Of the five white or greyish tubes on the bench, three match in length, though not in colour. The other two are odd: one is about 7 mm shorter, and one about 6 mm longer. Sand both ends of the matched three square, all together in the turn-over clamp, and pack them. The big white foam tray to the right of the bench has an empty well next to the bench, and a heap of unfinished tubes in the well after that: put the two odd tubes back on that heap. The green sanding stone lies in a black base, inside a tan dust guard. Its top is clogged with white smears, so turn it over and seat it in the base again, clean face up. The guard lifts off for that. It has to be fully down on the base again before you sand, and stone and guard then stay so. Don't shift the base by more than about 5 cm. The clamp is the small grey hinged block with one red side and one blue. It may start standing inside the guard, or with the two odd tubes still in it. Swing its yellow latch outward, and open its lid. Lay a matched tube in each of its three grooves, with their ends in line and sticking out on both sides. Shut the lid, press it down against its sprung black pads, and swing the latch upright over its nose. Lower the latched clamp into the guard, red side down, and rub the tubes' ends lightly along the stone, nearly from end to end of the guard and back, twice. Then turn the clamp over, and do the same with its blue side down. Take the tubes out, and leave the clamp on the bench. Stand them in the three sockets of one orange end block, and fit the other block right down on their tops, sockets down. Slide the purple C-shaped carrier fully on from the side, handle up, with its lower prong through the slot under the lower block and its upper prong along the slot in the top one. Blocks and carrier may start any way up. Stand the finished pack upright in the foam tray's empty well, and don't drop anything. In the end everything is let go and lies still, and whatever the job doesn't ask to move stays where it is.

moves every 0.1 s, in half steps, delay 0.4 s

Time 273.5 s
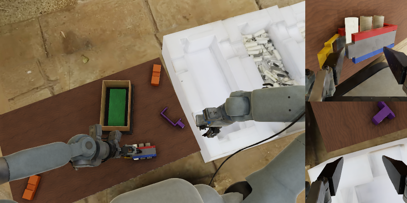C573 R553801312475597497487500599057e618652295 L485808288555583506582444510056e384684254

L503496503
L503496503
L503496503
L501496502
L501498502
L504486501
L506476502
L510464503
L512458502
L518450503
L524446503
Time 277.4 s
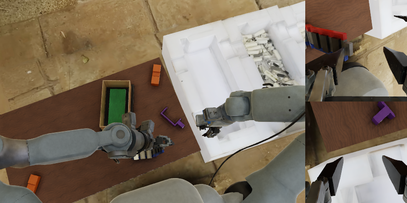C573 R553801312475597497487500599057e617652296 L517784293555583507582444510056e394687267

R468502536509480497500 L494492500
R471504535509480497500 L496492501
R464506543512470493500 L494490500
R466500538510478495500 L494492500
R468502536510480495500e468506524 L494492500
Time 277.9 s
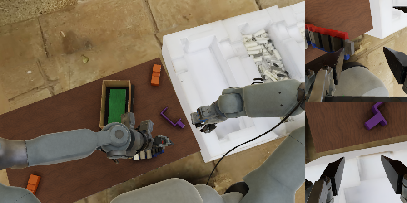C573 R549801317478597500477495597054e611651301 L516783293555583506582444510056e393687266

R464508543513472491500e455510530 L494492500
R469504534507480496500 L496492501
R471502535508480494500 L496492501e493506489
R465506546511470491500 L494492498e491506489
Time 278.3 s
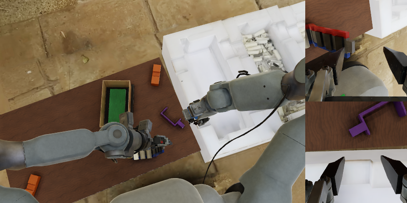C573 R543802325482598504460489591053e601651308 L515782292556583506582444510056e392686265

R467502534508478494500 L499496498
R471504535506480493500 L499496498
R466506544509472490500 L496494499
R468502536508480494500e464508514 L496496499
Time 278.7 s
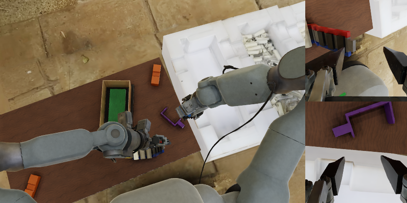C573 R535803334486599509442485580053e593652313 L514780293555583507582444510056e391686264

R471502535507480492500e467510513 L496494501
R466506544508472488500 L496494501
R466502536508478494500 L498494501
R470502537506480493500 L498496499
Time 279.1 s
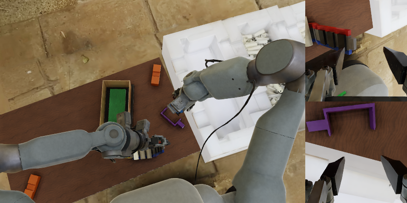C573 R529803342489599513430483570053e581652317 L513780292555583506582444510056e390686263

R466506544508470488500 L498494501
R470502537507478492500 L498496501
R471502535507480492500e466514509 L498496501
R466508544506472487500e457522510 L498496499
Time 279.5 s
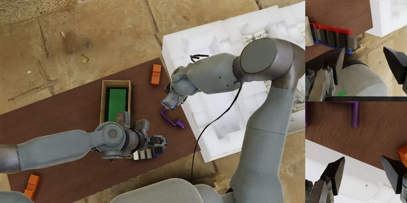C573 R524805349493599515419485557053e573653319 L513779292556583506582444510056e389685262

R465504533504480493500 L498496499
R473502536506484493500
R477504535505480489500
R469504534505478489500e475524507 L499496502
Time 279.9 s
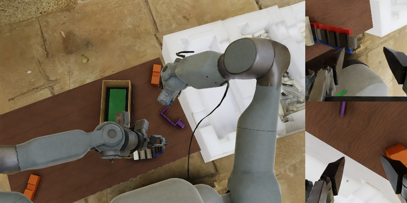C573 R518805356497598519410489542053e564654321 L512779292556583506582444510056e389685262

R485502523504488495500e502522507 L499496502
R487504515501492496500 L499498502e495508494
R489502516502490494500 Le495508494
R484500518502490494500e496518505
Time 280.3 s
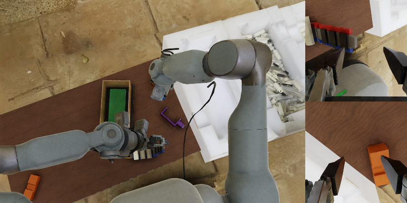C573 R511805363500597523404493528053e556657322 L512779292556583506582444510056e389685261

R490502514501492496500e509522505
R489502509501494498500
R493502508501494498500
R493502508501494496500
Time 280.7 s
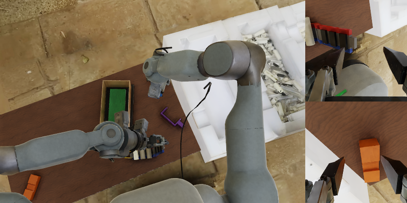C573 R508806367502597525402497520053e554660323 L512778292555583507582444510056e389686261

R493502508501494496500e509520505
R494502507501494496500e513522504
R495502503
hold
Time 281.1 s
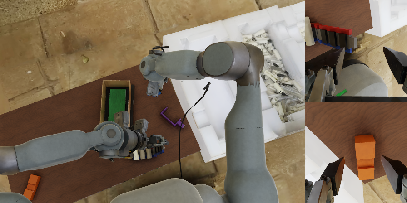C573 R506806370502596526401498515053e555663323 L512778292555583507582444510056e389686261

hold
hold
hold
hold
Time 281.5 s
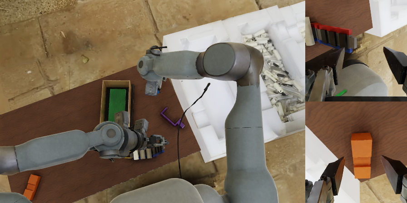C573 R505806371503596527401500513053e555665324 L512778292555583507582444510056e389686261

hold
R499518502
R501532504
R501536502
R501520502e513530504
R499516504e520530504
R499516504
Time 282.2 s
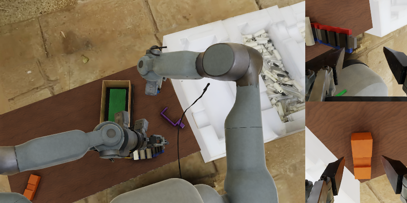C573 R505809371503596527401500513053e556668324 L512778292555583507582444510056e389686261

R501518504
R501514504
R499512504500498500500
R497512503e512522502
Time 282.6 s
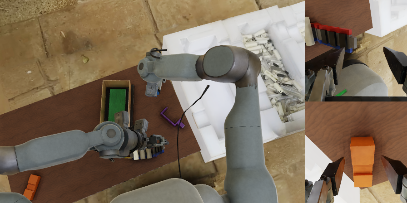C573 R505813372503596527401500512053e556673325 L512778292555583507582444510056e389686261

R499512504e514526502
R500512500
R502506501
hold
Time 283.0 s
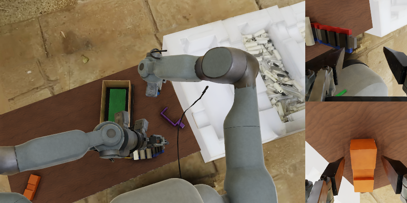C573 R506815373503596527401500512053e556675325 L512778292555583507582444510056e389686261

hold
hold
R499500502500500500460
R499500502500500500460
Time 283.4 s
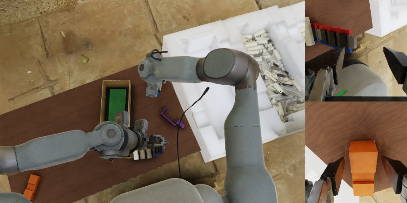C573 R506817373503596527401500512053e558678325 L512778292555583507582444510056e389686261

R500500500500500500460
R500500500500500500467
R498500499500500500467
R498500499500500500467
hold
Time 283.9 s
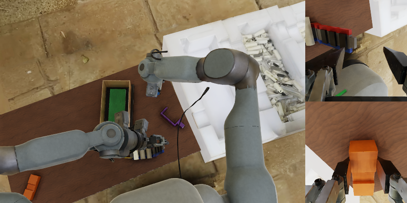C573 R506817373504596527401500512034e558678325 L512778292555583507582444510056e389686261

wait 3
R500470500
R501440498499500502490
R497426503
R494440492503500518490e571468492
R490456476505498531490e604480487
R498468464504498537490
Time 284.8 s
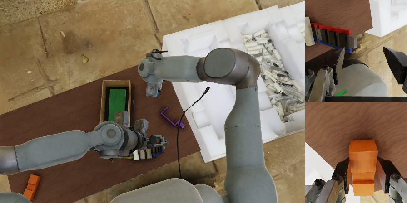C573 R506814372504596526401501512034e560677325 L512778292555583507582444510056e389686261

R491468462503496539490
R489468466505498539490
R493470467506500537490
R494472465506498537490
